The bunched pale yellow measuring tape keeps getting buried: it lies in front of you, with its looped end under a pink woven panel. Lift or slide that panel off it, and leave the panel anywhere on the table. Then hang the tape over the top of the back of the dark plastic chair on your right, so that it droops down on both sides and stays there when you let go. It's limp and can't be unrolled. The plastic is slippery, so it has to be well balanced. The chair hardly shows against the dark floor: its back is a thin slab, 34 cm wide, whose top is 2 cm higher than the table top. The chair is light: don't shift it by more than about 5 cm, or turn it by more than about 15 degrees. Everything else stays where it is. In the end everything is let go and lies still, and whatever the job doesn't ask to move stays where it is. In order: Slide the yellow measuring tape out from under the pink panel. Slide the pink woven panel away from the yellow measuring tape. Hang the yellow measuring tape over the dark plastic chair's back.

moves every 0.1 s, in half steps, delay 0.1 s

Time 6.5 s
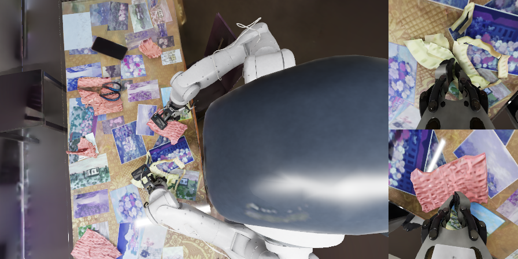C578 R466744309465588467431500573000e557673368 L454745244472588539581500559000e543695188

R503504512 L500496504
R503504506 L500496504
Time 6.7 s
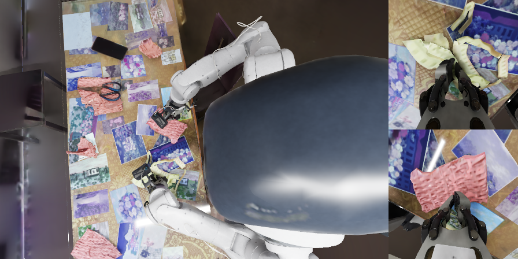C578 R466744310465588467431500573000e557673368 L455745244472588539581500558000e543695188

R503504506 L498496502
R503502506 L498496502
R500500500 L500500500
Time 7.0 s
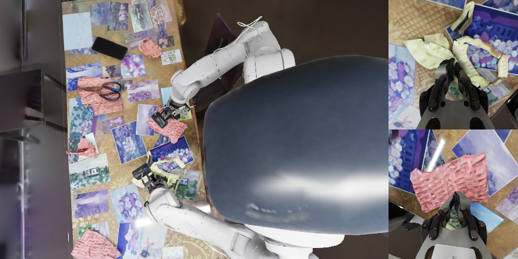C578 R467744311465588467431500573000e557673369 L455745244472588539581500558000e543695188

R500500500
hold
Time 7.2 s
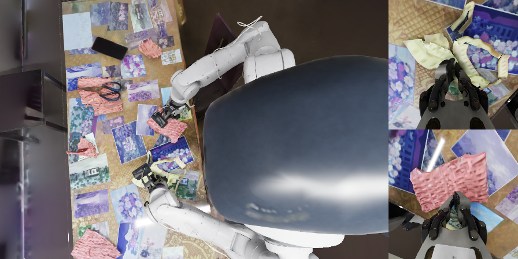C578 R467744311466588468431500573000e557673369 L455745245472588539581500558000e543695188

hold
hold
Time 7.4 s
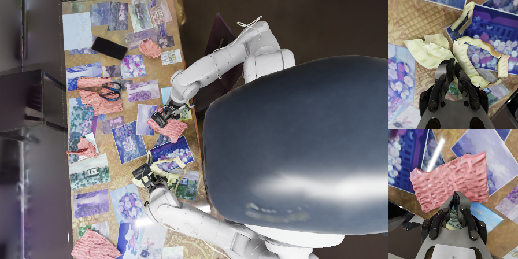C578 R467744311466588468431500573000e557673369 L455745245472588539581500558000e543695187

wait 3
R495470490502492498540 L499468490
R490440481504486496540 L500438482
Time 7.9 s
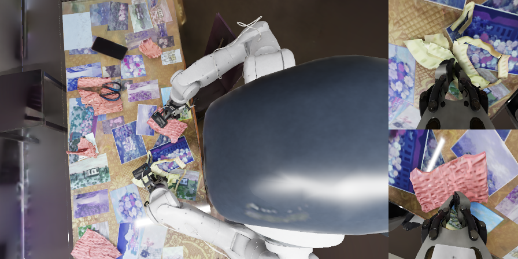C578 R467744311467589468431501572005e556673369 L456745244473588538582500558000e543695187

R466442447504478496540 L493426450
R451464419505476493540 L494434422
